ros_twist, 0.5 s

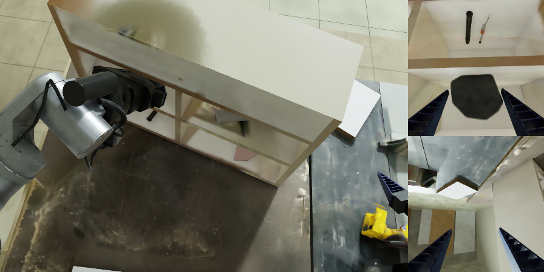R 462 -367 203, 73 27 -63, -34 94 0, 78. L 609 174 181, 67 -20 -72, 29 96 0, 88. Camera 195 45 829, 42 -2 -91, 11 -99 8

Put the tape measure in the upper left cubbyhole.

right_twist: {linear: {x: 0.000, y: 0.000, z: 0.000}, angular: {x: 0.00, y: 0.00, z: 0.00}}
right_gripper: {position: 0.078}
left_twist: {linear: {x: -0.043, y: 0.013, z: 0.014}, angular: {x: 0.00, y: 0.00, z: 0.00}}
left_gripper: {position: 0.090}
